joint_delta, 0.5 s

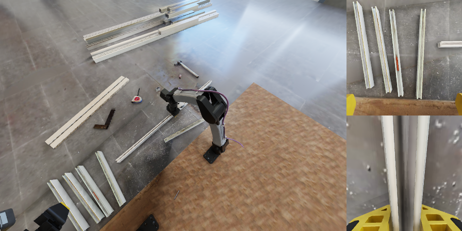R joints 5 122 86 -54 0 93, 395 -278 24, 1 0 -100, -100 -2 -1, 18. L joints 13 77 98 -84 6 11, 272 356 325, 48 1 -88, 2 -100 0, 93. Camera 128 -32 729, 32 -30 -90, -68 -74 0

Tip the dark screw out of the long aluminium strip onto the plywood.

R500507495497499500522
